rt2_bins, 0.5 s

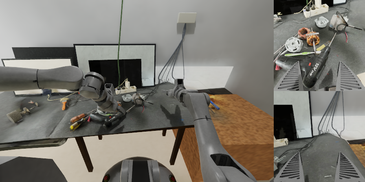R 520 -237 141, 91 -1 -40, -1 -100 -1, 119. L 303 165 102, 54 -7 -84, -12 -99 0, 119. Base. Camera -242 22 563, 87 0 -49, 1 -100 1

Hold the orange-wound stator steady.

0 128 128 128 128 128 128 3 128 128 128 128 128 128 3 148 130 128
